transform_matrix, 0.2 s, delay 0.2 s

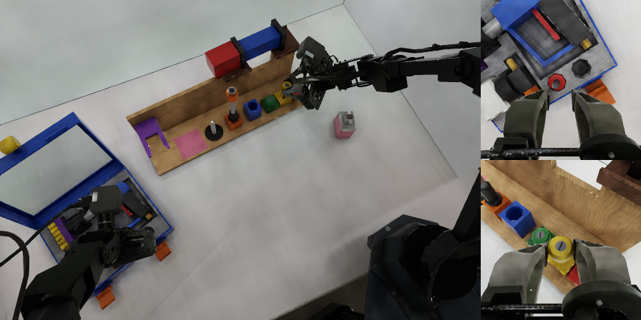R 491 -321 79, 58 46 -67, 61 -80 -2, 27. L 335 195 88, 21 0 -98, -39 -92 -8, 26. Camera 153 15 763, 31 -17 -94, -51 -86 -1
right matrix: 0.541 0.605 0.584 0.491 0.395 -0.796 0.459 -0.321 0.743 -0.018 -0.669 0.079; gripper: 0.027
left matrix: 0.895 -0.394 0.208 0.335 -0.401 -0.916 -0.005 0.195 0.192 -0.079 -0.978 0.088; gripper: 0.026

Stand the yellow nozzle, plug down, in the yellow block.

right matrix: 0.542 0.604 0.584 0.494 0.393 -0.797 0.459 -0.320 0.743 -0.019 -0.669 0.075; gripper: 0.000
left matrix: 0.944 -0.318 0.092 0.339 -0.320 -0.947 0.007 0.201 0.085 -0.036 -0.996 0.082
